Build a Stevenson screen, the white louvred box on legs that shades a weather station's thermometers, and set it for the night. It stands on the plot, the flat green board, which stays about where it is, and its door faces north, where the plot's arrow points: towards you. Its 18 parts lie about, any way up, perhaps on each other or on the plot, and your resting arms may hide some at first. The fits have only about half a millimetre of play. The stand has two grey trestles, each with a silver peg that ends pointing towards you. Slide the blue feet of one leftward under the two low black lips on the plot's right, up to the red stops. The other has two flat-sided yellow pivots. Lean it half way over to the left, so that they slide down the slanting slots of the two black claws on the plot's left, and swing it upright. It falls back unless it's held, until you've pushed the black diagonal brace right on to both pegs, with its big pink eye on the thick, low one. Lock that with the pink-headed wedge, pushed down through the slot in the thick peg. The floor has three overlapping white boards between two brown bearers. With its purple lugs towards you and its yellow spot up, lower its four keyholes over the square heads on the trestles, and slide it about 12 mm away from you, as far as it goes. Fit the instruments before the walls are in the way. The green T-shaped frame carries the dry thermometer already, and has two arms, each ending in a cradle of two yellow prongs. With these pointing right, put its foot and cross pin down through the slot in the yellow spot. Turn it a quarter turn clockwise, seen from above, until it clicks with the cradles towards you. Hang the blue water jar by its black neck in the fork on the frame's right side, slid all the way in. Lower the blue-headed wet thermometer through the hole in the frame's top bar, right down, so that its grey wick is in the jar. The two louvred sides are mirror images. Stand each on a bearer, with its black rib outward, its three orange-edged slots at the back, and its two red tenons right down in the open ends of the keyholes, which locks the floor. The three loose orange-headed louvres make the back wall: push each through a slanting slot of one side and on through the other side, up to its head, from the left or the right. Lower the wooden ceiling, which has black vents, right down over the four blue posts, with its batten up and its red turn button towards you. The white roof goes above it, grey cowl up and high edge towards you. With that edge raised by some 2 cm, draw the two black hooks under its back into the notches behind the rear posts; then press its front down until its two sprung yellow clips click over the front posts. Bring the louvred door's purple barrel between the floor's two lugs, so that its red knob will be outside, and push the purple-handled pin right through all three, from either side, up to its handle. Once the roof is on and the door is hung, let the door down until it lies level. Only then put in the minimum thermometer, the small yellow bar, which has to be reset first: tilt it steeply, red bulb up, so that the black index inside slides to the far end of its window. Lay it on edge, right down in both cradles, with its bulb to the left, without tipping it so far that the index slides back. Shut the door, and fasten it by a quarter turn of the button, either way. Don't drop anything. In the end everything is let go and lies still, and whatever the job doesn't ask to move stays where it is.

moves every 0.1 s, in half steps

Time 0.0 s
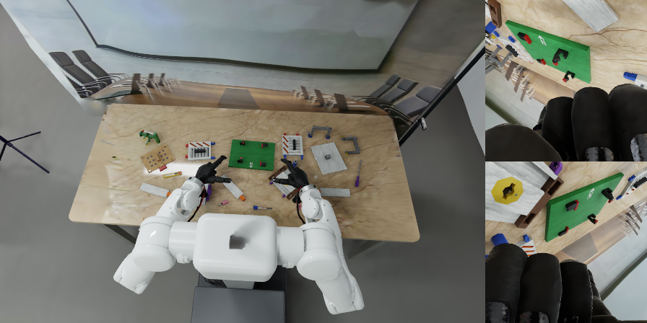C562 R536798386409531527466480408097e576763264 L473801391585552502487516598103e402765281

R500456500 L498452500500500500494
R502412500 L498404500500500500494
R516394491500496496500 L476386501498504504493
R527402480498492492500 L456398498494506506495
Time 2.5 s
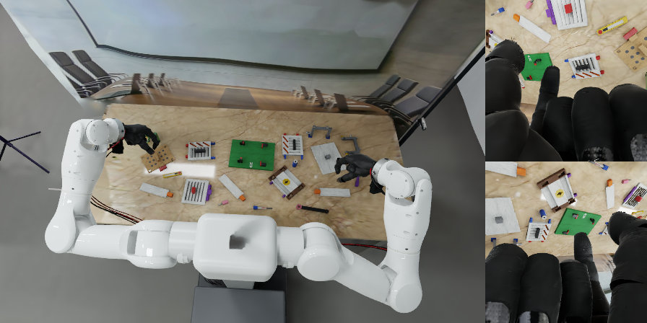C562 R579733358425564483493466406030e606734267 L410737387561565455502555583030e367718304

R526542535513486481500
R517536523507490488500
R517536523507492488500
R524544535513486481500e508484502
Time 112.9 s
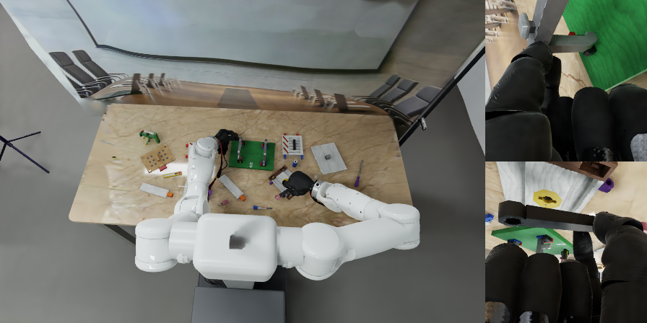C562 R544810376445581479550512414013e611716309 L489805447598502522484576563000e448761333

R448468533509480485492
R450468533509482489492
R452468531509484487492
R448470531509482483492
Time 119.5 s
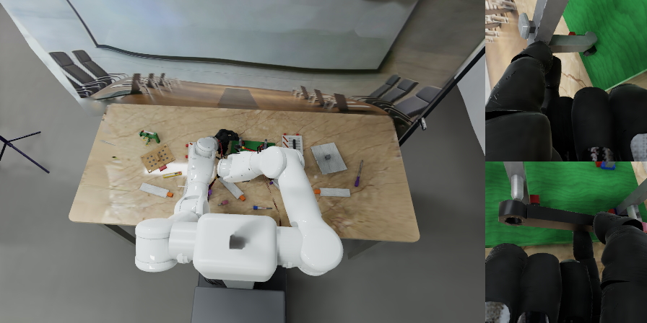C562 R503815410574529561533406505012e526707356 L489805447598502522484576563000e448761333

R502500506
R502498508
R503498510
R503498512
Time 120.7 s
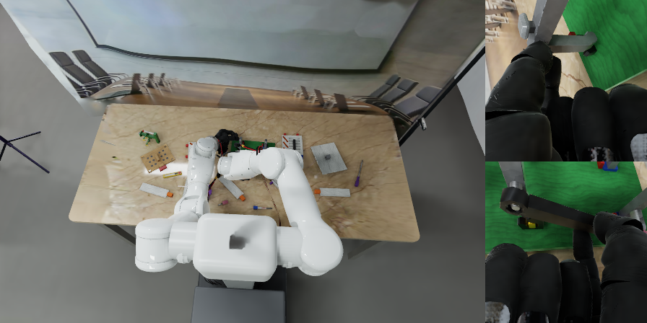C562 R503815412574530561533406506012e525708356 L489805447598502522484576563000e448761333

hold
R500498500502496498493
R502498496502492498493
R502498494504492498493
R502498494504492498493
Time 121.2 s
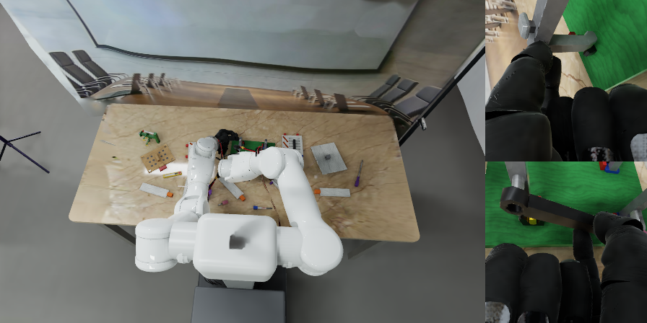C562 R503815411572528564532405506012e526708356 L489805447598502522484576563000e448761333

R504498494502492496493
R506496496502492496493
R504496498504492498493
R502496496504492498493
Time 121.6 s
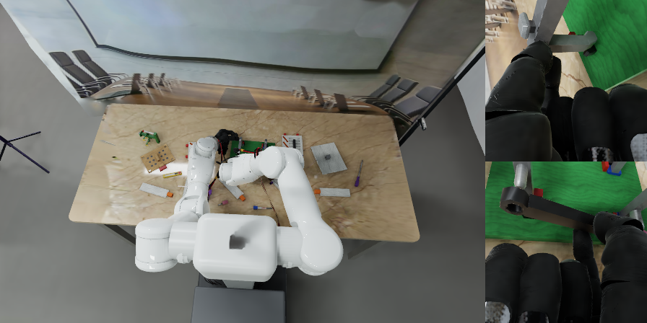C562 R503815410568526569529405506012e526707356 L489805447598502522484576563000e448761333

R504496500
R504496506
R502498508
R503498510
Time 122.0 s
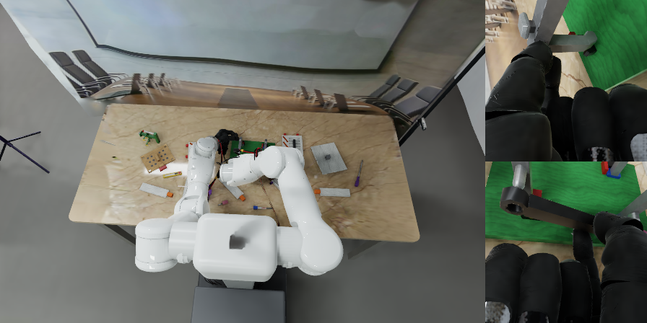C562 R504815410567524570528404506012e526706356 L489805447598502522484576563000e448761333

R502498508
R502498508
hold
hold
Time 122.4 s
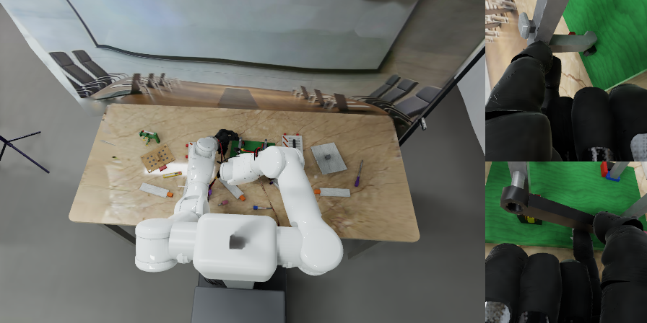C562 R504815411567524570528404506012e526706356 L489805447598502522484576563000e448761333

hold
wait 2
R500500504
R500500508498498500493
R501500512
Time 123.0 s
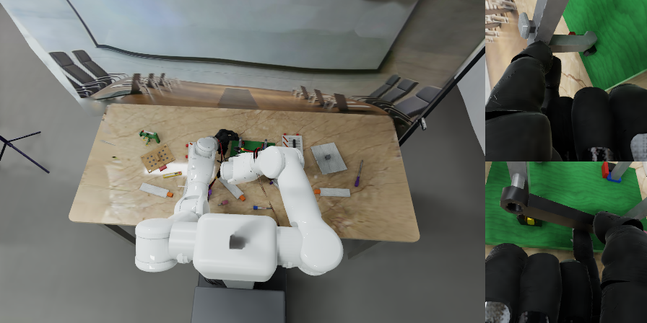C562 R504815412566525571528404507012e526706356 L489805447598502522484576563000e448761333

R503500512500498502493
R503500512
R503500510498498502493
R503500510
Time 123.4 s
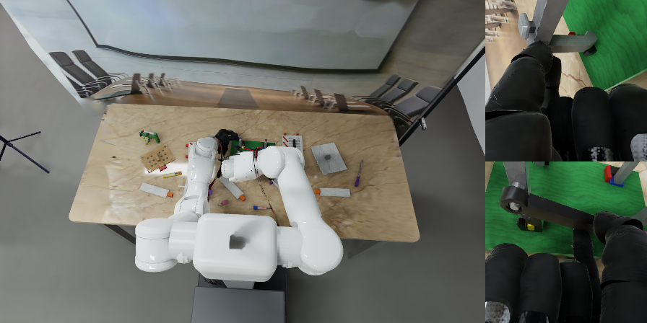C562 R504815414565526572529405508012e526706356 L489805447598502522484576563000e448761333

R500500500
R500500500
hold
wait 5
R500500500502498502493
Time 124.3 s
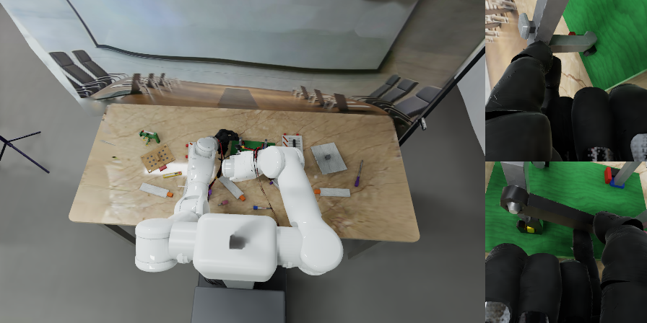C562 R504815415565526572529405508012e526706357 L489805447598502522484576563000e448761333

hold
R500500500
R500500502
R500500504e514508503
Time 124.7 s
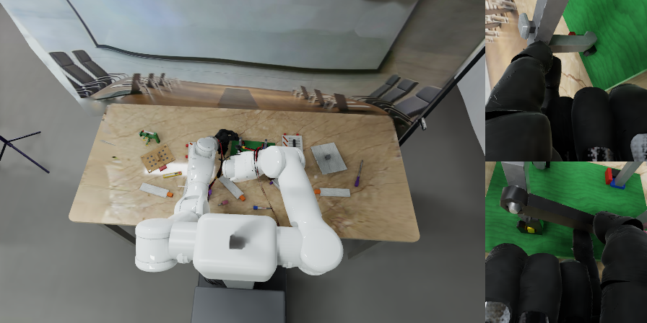C562 R504815415564526573530405507012e527706357 L489805447598502522484576563000e448761333

R500500506e514508503
R500502504
R500500504
hold
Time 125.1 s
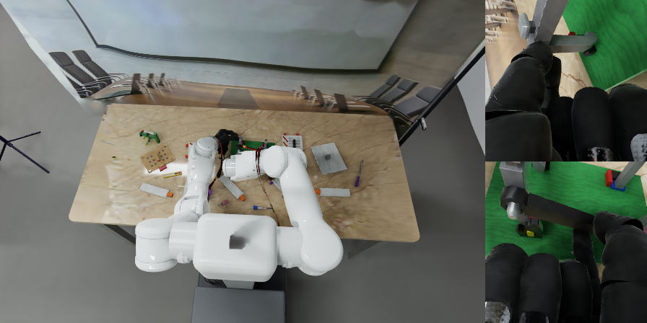C562 R505815416564526572530405508012e528707357 L489805447598502522484576563000e448761333

hold
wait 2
R496498502502500500514
R492494502502500500505
R490492503502500500512
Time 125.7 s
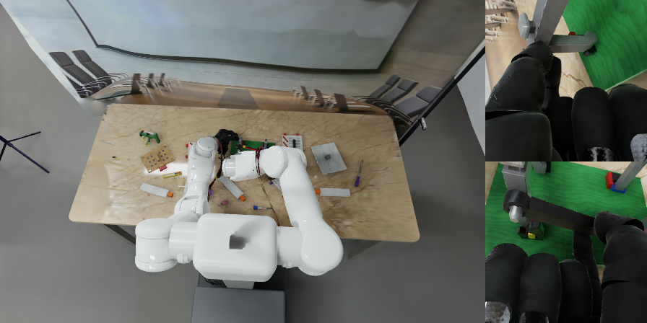C562 R504815416564525572530405507015e528707357 L489805447598502522484576563000e448761333

R488492501500500500510
R492492502500500502505
R496494502
hold
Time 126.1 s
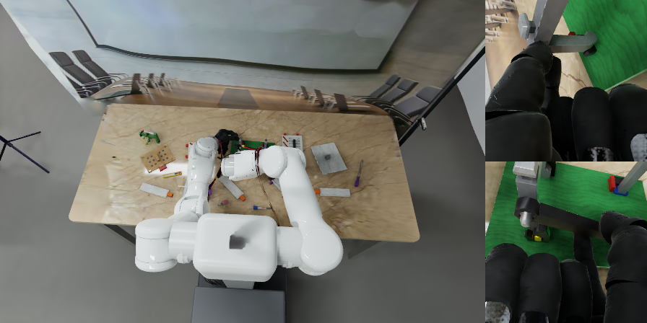C562 R503814416564526573531405507021e527706357 L489805447598502522484576563000e447761333

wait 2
R492494470 L476498501500498500500
R485490441 L452496503502496502500
R483494449 L454498505
R486498467496506508500 L457486486505494512514
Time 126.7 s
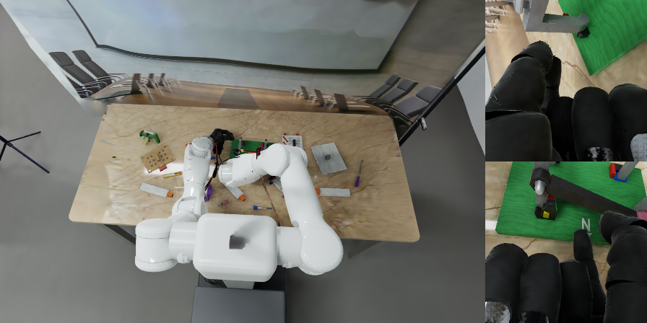C562 R500812408564526573531405507021e528705357 L483804448597503524482575564000e445762333

R489496475497516514500 L452470471509490520506
R491498480497512512500 L465474474511492513500
R489500483497514514500 L468476470511492515500
R491500482495520518500e512492501 L458472464511488523506
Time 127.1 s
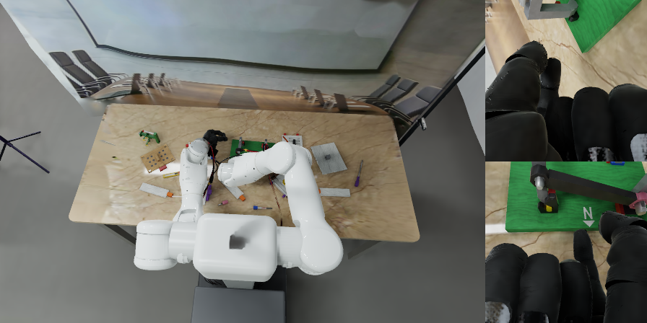C562 R498812404569536563543410505021e532704358 L473798442594515532467567567003e445768321

R489502485495514516500e508492502 L466472470511490517507
R491498488497514516500 L464478466511494519506
R491500484495522522500 L452480459514496527500
R491500486495516516500 L464484470511496521500
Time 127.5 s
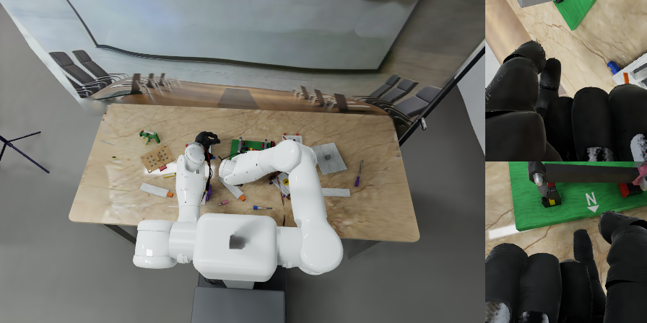C562 R496812401571547553555416501021e536703358 L465793435589526538454554570005e442772310

R491502482495516516500 L466490472509498520500
R487504477493522522500 L460490466511500525500
R487504475491524527500 L448490459514500531500
R485504475491524527500 L450494457514502531500
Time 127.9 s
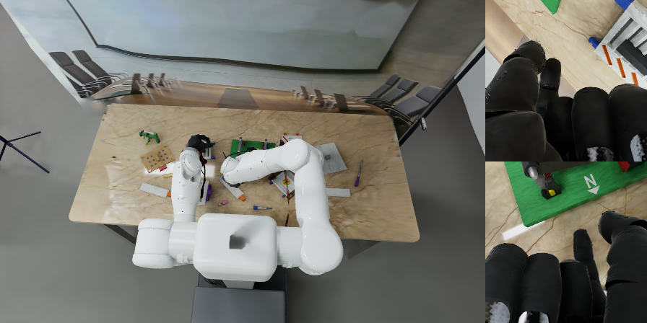C562 R494812398569559541566425496021e541704359 L457791430583537541446541573006e438774303

R487504475493526524500 L449494455514506533506
R487504475493526524500 L447494455514508533506
R486504473491524527500 L448492457514510531505
R487504475491524527500 L448492457512510531500
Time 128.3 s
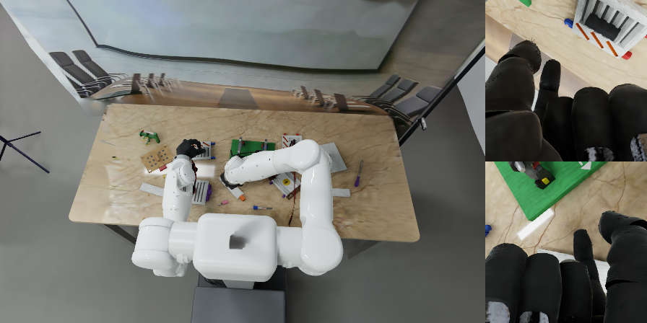C562 R491812393562575523579440485021e550706359 L446789420574553541443517580011e428774292

R487504475491526527500 L444488459510512532500e431488456
R486504473491526527500 L448486459510516530500e428484458
R488506473491524525500 L446484461510518530500
R488506473491524525500 L448486461510520528500
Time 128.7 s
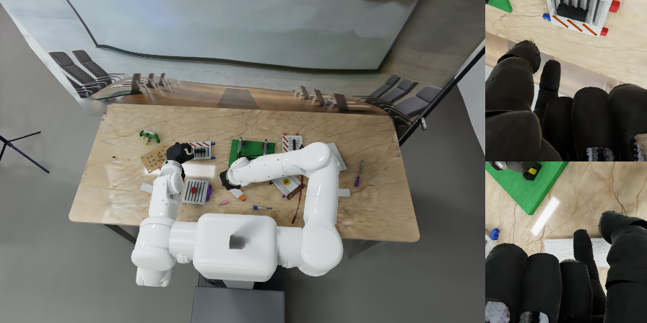C562 R489813389551586510584453474021e557709358 L437787413568563538450502587012e416771284

R486504473491526527500 L448484463510522528506
R486504473491526527500 L448484463508522528506
R486506471491524525500e530518490 L448482465505522526505
R486506471491524525500e529518488 L450482465505522524500
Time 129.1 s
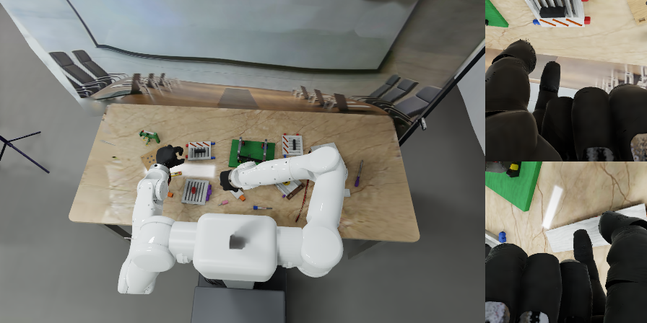C562 R486813384534594497585468459021e564713356 L428783406561573531466489593018e404766278

R488504473491524527500 L450482465505524524500
R488506471491526527500 L450482465503528524500
R486506471491526527500 L446482465503530522505
R484506469491524527500 L444484467503530520505
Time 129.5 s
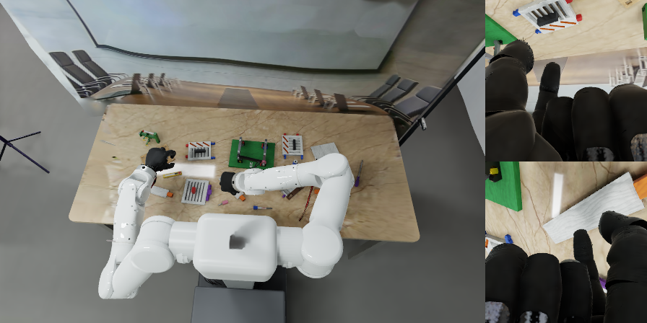C562 R483813379511599488580484442021e571719352 L418779397554582520492481598021e392756274

R486504471491524527500 L446486467501530518505
R486504469489524527500 L448484469499530518500
R486506471489524525500 L448486471499530518500
R486506473491522523500 L455486474499526516500
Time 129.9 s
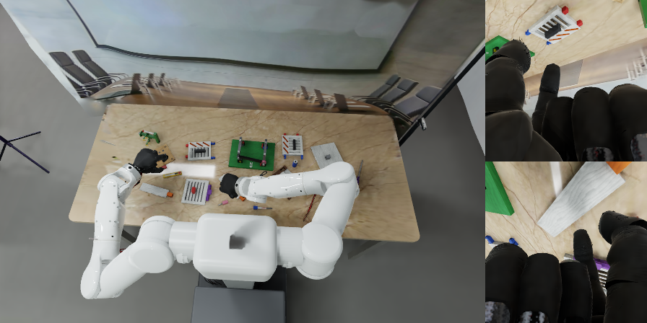C562 R480814375490598482571494429021e577726347 L409775391547588508517482597024e384748274

R491504478495514516500 L467492484499516510500
R491504478495516518500 L484496493500506504500
R487504477493522522500 L494500498e486482499
R488508471491522523500 Le486480499
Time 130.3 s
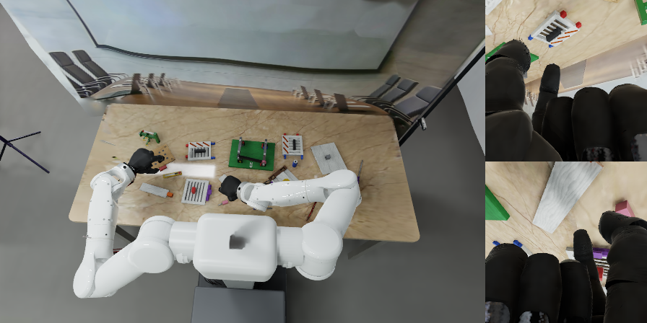C562 R478814371473595482560502420021e580732343 L406774390545589507522482596024e381745274

R489506475491518521500
R491504478493516516500
R495502486496510508500
R493504486496508508500
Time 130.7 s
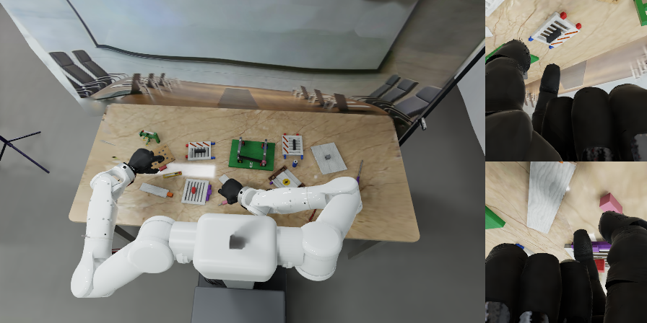C562 R476814369462591482552505415021e582737339 L406774389545589506522482596024e380743274

R491502486497512514500
R493504482495514514500 Le490486499
R495504482495512512500 Le490484499
R495502488496504506500
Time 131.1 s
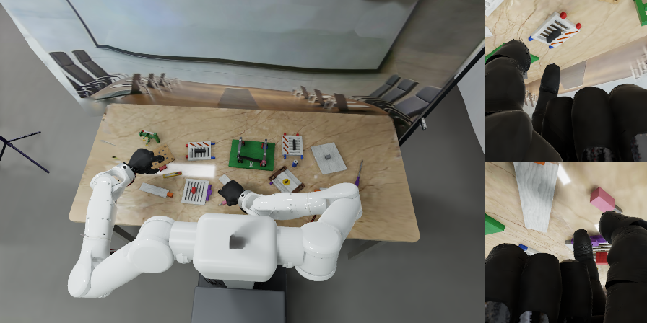C562 R475814366453587484544507410021e582740335 L406774389545589506522482596024e379741274

R498504494
hold
hold
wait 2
R496528500502500502500
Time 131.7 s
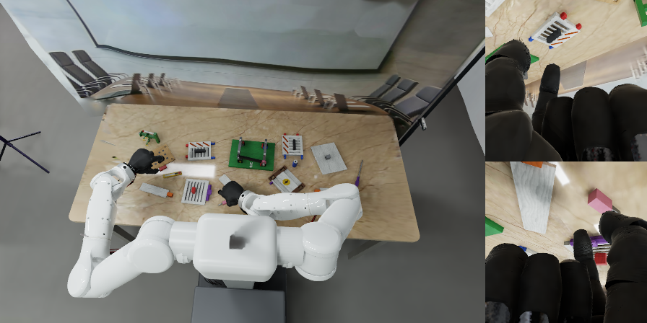C562 R475815367452586483544507410021e582741335 L406775389545589506522482596025e378741274

R494556502
R496556498
R498542498500498500500
R494522496
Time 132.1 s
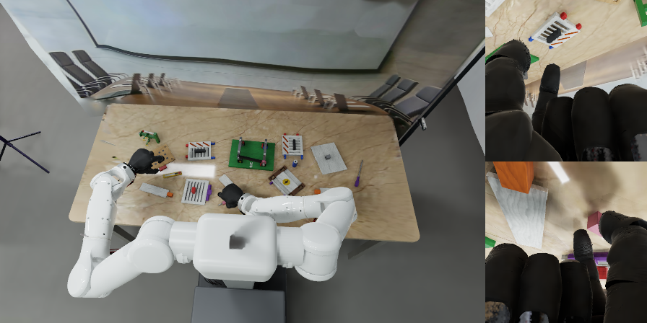C562 R474824367452586484544508411021e579746334 L406775389545589506522482596025e378741274

R494514494
R490506493502500500491
R490504493502500500491
R494504492500500500484
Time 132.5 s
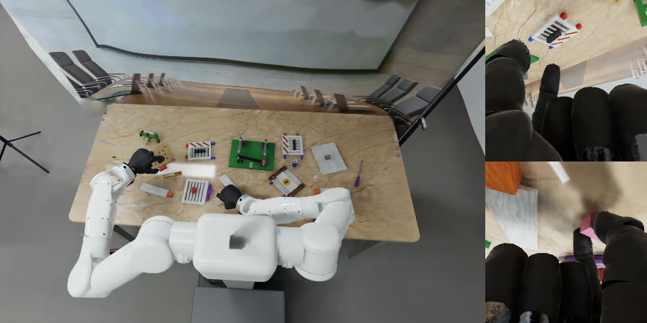C562 R472825367451586484544509411013e577747334 L406775389545589506522482596025e378741274

R498502496500500500487
R500502498500500500494
R500502498500500500494
R500504498500500500494
R500486498
R502468496
